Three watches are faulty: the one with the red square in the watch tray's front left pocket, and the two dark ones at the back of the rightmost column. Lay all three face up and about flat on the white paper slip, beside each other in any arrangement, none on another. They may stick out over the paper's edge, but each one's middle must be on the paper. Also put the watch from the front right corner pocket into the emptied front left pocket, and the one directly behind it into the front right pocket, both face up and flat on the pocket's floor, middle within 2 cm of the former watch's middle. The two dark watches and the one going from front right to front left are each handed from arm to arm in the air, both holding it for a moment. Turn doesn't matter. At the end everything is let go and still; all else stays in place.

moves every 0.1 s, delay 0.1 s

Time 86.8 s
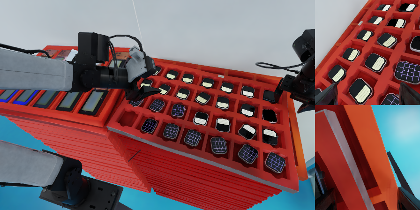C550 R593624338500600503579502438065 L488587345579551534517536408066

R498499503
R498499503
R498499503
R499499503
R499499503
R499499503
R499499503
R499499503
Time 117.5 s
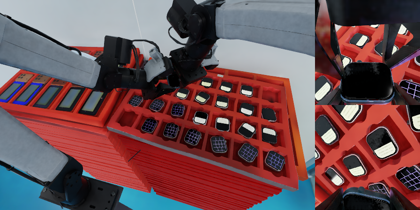C550 R505594352471591530541540418052 L499595349579553531520526406049

R499501500500500500508
R504504498 L500501500503502502490
R507505499 L500502499503502502490
R507505499 L500502499503502502490
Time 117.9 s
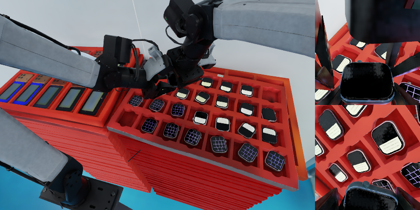C550 R503593352470590532541542419061 L499594349580552531521524405049

R512501499 L500503499503502502490
R516497499 L499503499502501502490
R530493496496503498500 L494500497
R545489493495506497500 L489496495
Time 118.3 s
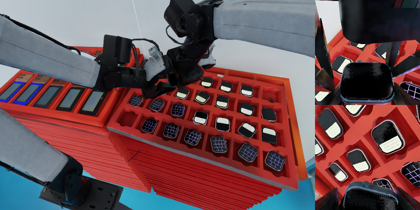C550 R503593352469590531540542418061 L499594349580552531519527406049

R567494484491514495500 L472489496
R579500475487520494500 L457485496
R584509468484524493478 L439488511497499501490
R583515466483527492478 L433493521496500502490
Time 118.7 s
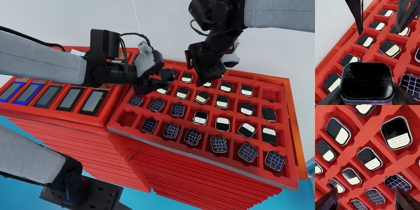C550 R521591350474592529529536411056 L491588350580550534520530407049

R584519464482528492488 L432496529495503501490
R585519463481528491500 L434498528495505501490
R586518462481528491500 L436502524493506500490
R586517460481528491500 L437502521492506499490
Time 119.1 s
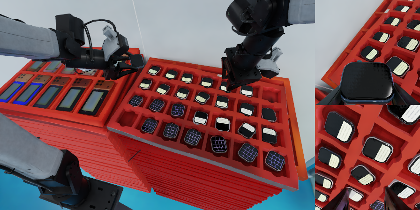C550 R548597343486597519501520402039 L465581367577551538523533409049

R584518457479529491500 L438501520492506498490
R582518455478530491500 L438500520492505497490
R567526459481523492500 L439500518491505497490
R553534460483517493500 L440500518490504496490
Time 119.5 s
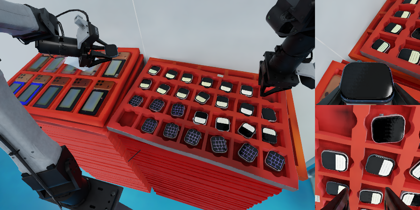C550 R570601338493599511476509403039 L445578380577552538521535409049

R531533467487509494500 L440502518490503495490
R515528476491504495500 L441504517488502493490
R507520482493501496500 L441509517484486487490
R507516482492501496500 L442513517480471481490
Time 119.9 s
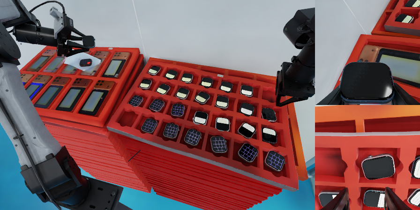C550 R579608333496600506465504406039 L418576396575553540521539410049

R507513480491501496500 L445517518477459477490
R507513478490501496500 L442517530479452477490
R506513478490501496500 L445510534484453480490
R506513477490500496500 L446501537488455484490
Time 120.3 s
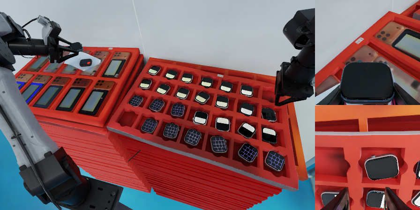C550 R579608334496600507465505406039 L405584400567550555556514419049

R505512479490500497500 L454496531492463489490
R504510483492500498500 L461497523494471492490
R502506489495500499500 L473498512495480495490
R501502494 L480498505496487497490
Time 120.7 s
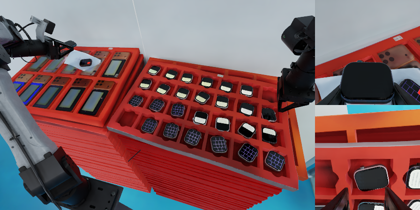C550 R581611329499600499465499406039 L394585409552547571580502441049

L486500500497491498490
L488502498497493499490
L489502497497494500490
L490503496497495500490
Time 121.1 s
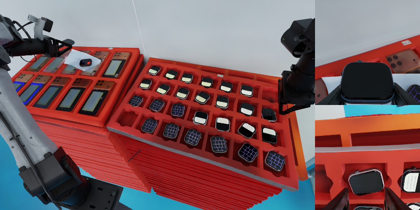C550 R581611328499600498465498406039 L393584411549547573583500444049

R500499502 L491502496497496500490
R500499502 L494500497499497500490
L498499498
L501498499
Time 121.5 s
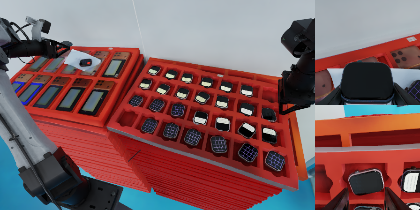C550 R581611328499600498465498406039 L390585409546549574585498448049

L502498501
hold
hold
hold
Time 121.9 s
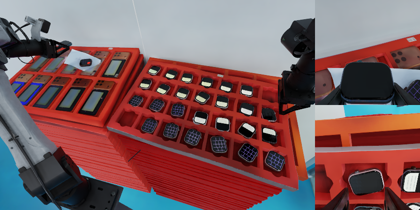C550 R581611328499600498465498406039 L390585409546549574585499448049

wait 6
R499505501 L503507503
R499510501 L505512507
R499518501 L509524514
R499525498 L513536520
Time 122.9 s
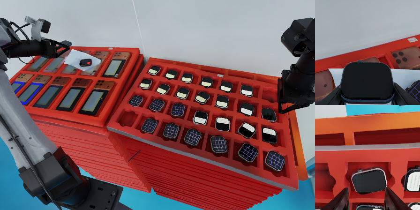C550 R581612330499600501465500406039 L390585410546548575585500448049

R499528495497500500505 L513543519
R499527495498500500505 L509550514496500498490
R499518497 L502547507495499498490
R499511497 L498541504496499499490
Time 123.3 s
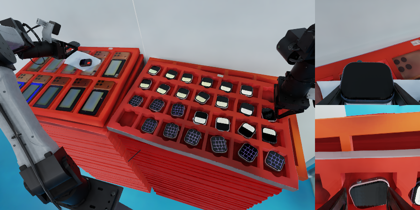C550 R581619329499600499465499406043 L395592415547547574584501446049

R499507497 L497532502497499499490
R499506496 L498527501497499499490
R499506495 L499525500497499499490
R499506494 L499524499496499498490
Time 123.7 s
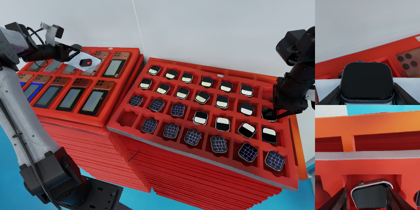C550 R581619330499600501465500406043 L395594416547547575584502446049

R499506494 L499524499496499498490
R499504495 L499523500496499498490
R499502498 L499521499496499499490
L499515499497499499490
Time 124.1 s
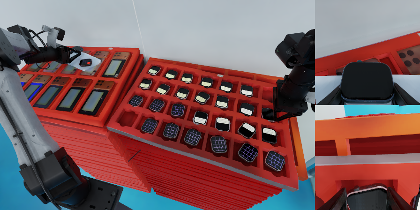C550 R581620329499600499465499406043 L395599416547549574585499447049

L500505500
hold
hold
hold
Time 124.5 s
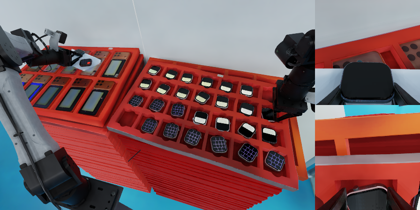C550 R581620329499600499465499406043 L395600416546549574585498448049

hold
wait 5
R500501499 L500499500500500500514
R500502499 L500499500500500500512
R500502499 L499493498500500500509
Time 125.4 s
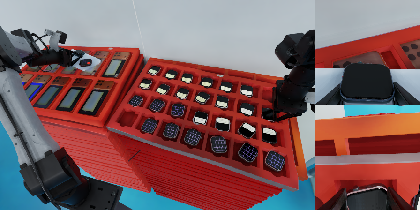C550 R581620329499600499465499406043 L395600416546549574585498448060

R500502499 L498488497
R500502499499500500506 L495476492
R500502499499500500506 L492465488
R500504499 L487451481
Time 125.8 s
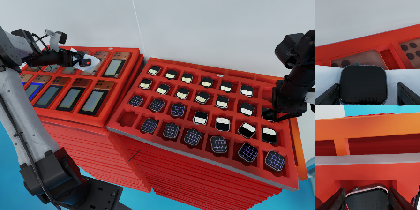C550 R581621328499600498465498406049 L395600414547551572585496448060

R499504500 L483438477503501501500
R499504500 L484441480504501502500
R499505501 L489449485504502501500
R498504501 L497465490503503500500
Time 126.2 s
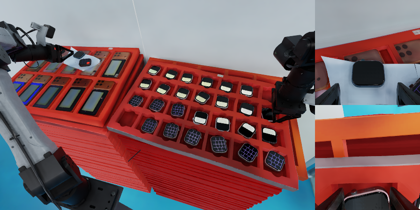C550 R580622328500600498465498406049 L389588409544551574586498450060

R496504501 L503477494503504500500
R496502502 L503480496503503500500
R495502502 L501479497504502500500
R495502502 L501479498504502500500
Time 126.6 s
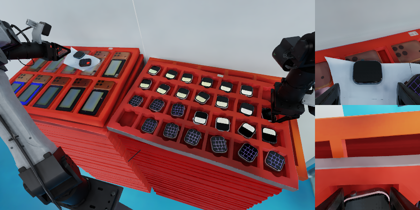C550 R580623328500600498464498407049 L389588408545552573586496449060

R495502502 L501479498504502500500
R495502502 L500480498504502500500
R495502502 L499483499503501501500
R496502502 L498489500
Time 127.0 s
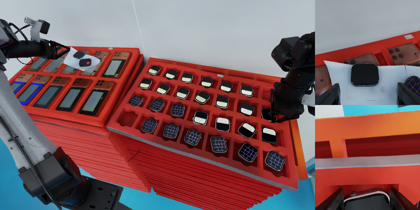C550 R580623328501600498464498407049 L390584408547550573585497447060

R497501502 L499496501
R497501502
R497501502 L500503500
R497501502 L500503500
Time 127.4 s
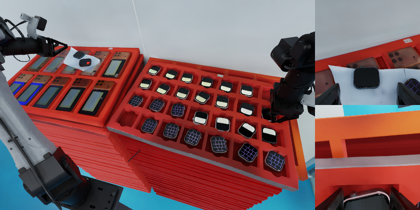C550 R580623328501600498464498407050 L390582408547549574585498447060

R497501502 L500503501
R497501502 L500503501
R497501502 L499503501
R497501502 L499503501
R497501502 L499503501
R497501502 L500504500
R497501502 L500504500
R497501502 L500504500
R497501502 L500504500
R497501502 L500504500
R497501502 L500504500
R497501502 L500504500
R497501502 L500504500
R497501502 L500503500
R497501502 L500503500
R497501502 L500503500
R497501502501500501489 L505503496
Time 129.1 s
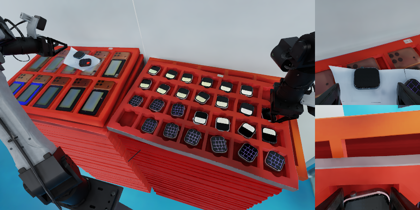C550 R580623328501600498464498407050 L389581408547549574585499447060

R497501502501500501489 L510502493
R497501502501500501490 L526500483
R497501502501500501491 L539490476
R497501502501500501491 L554475469504500502500
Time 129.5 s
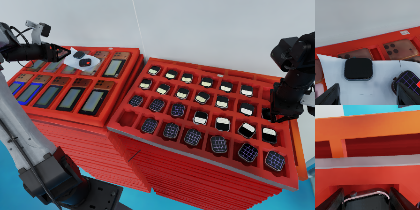C550 R580623328501600498464498407049 L393588403547552571585493448060

R497501502 L562465469508501504500
R497501502 L565467466508500504500
R497501502 L562474465507499503500
R497501502 L560481463506498503500
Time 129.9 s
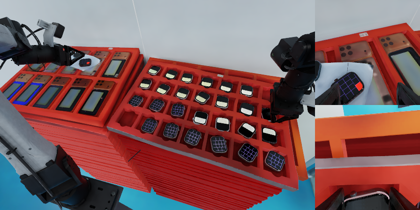C550 R580623328501600498464498407049 L414583390549551570584495446060

R497501502 L559485462506498503500
R497501502 L558488460510501505500
R497501502 L556489459515504507500
R497501502 L554492457518506508506
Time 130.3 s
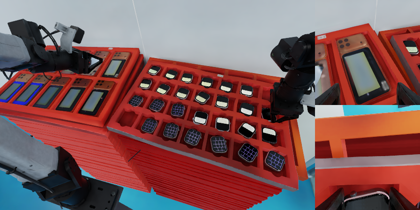C550 R580623328501600498464498407049 L439582372550550570581500442060

R497501502 L553494456519507509506
R497501502 L553494456520508509500
R497501502 L552494457521507509500
R497501502 L551495457521507508500
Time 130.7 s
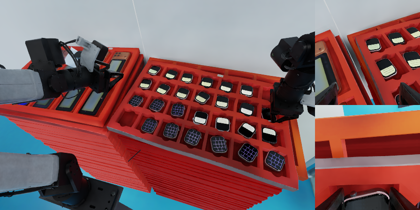C550 R580623328501600498464498407049 L459584354556544570572517432066

R497501502 L550497457520506508500
R497501502 L549498459521505508500
R497501502 L549500462521504508500
R497501502 L541506486516499505500
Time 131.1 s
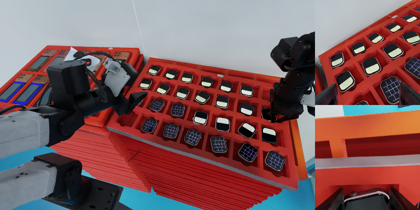C550 R580623328501600498464498407049 L478586338564539567558533425066

R497501502 L534509511512493501500
R497501502 L518505529509489498500
R497501502 L512491530511490494500
R497501502 L510465526515493489500
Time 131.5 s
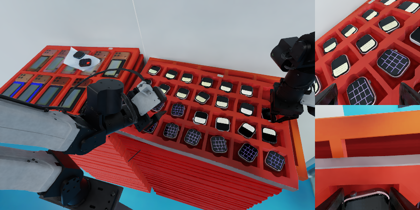C550 R580623328501600498464498407049 L487601335559547566551541425066

R497501502 L511460520514496488500
R497501502 L507469512510497491500
R497501502 L504479507506498494500
R497501502 L503484505505498495500
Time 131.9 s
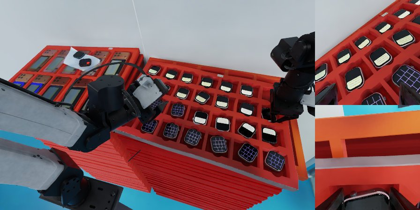C550 R580623328501600498464498407049 L489595339560538570555544429066

R497501502 L503485504505499495500
R497501502 L503486504504499495500
R497501502 L502490503503499497500
R497501502 L501494502
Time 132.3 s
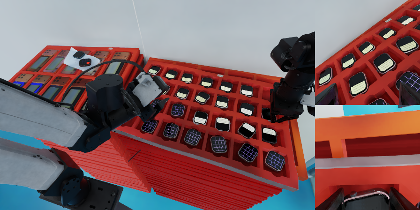C550 R580623328501600498464498407049 L490592340561533572558544431066

R497501502 L501497500
R497501502
R497501502
R497501502
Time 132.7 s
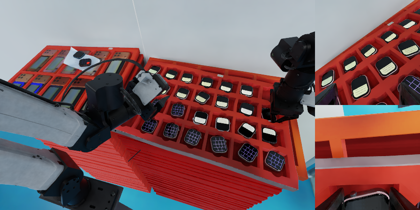C550 R580623328501600498464498407049 L490591340561532573558544432066

R497501502
R499493500
R501486498
R501475498
R500464499
R500457499
R501451500
R495454503504497501490
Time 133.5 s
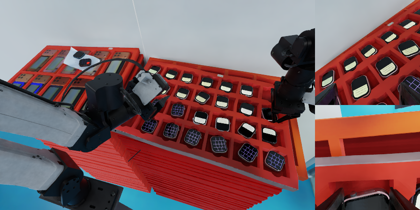C550 R580621328501600495464495407049 L490591340561532573558545432066

R489458506506496502490
R471462513510490503490
R460465515512486503490
R446463521514481503490
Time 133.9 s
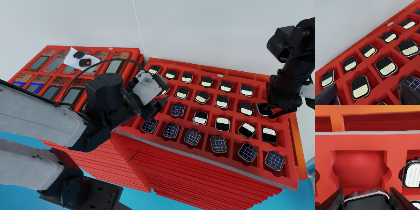C550 R573615329498600497469496405048 L491591340561532573558545432066

R437460529518478504490
R433457535521476505490
R432461534520475506490
R434465533519475505490
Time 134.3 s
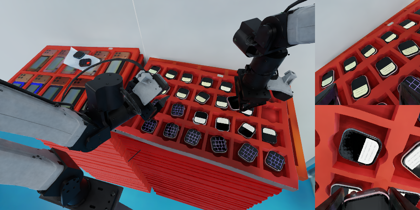C550 R546607336490599511497511401048 L490591340561532573558545432066

R434470534518475505490
R434474532517475504490
R433475532517475504490
R439474530516477504490
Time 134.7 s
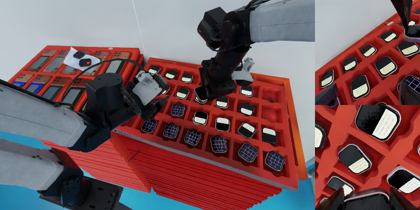C550 R521601344480596521522525406048 L490591340561532573558544432066

R446473528516479503490
R465477522512484502490
R480480517509489500490
R497485512506494499490
